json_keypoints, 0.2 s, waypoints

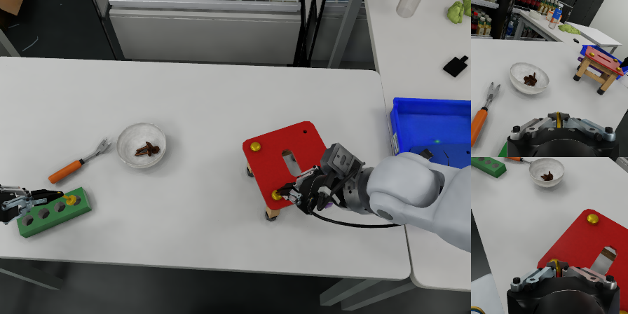R 469 -54 153, 24 52 -82, 91 -42 0, 5. L 438 411 133, 43 -78 -45, -67 -61 41, 5. Camera 167 14 896, 45 3 -89, 7 -100 0
{"right": {"points": [439.8, -117.3, 251.1, 457.5, -49.2, 153.1, 480.3, -59.8, 153.0]}, "left": {"points": [386.4, 504.4, 187.1, 429.6, 403.2, 137.7, 446.4, 418.5, 127.3]}}

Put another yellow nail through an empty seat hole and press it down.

{"right": {"points": [441.0, -116.9, 268.1, 459.1, -47.6, 171.0, 481.4, -58.1, 170.8]}, "left": {"points": [391.2, 480.6, 188.9, 437.3, 377.3, 147.6, 450.2, 388.9, 137.7]}}
